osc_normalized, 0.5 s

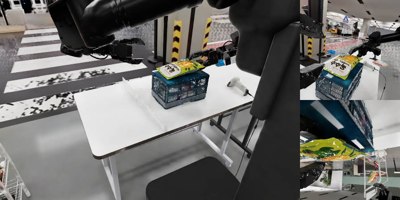R 470 -136 223, 42 84 -34, 15 30 94, 53. L 440 203 356, 25 -93 -27, -26 21 -94, 63. Camera -361 584 660, 74 -39 -55, -47 -88 1

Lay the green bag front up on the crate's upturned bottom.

[-0.116, -0.238, 0.039, -0.003, 0.004, 0.001, -0.22, 0.000, 0.000, 0.000, 0.000, 0.000, 0.000, -0.35]
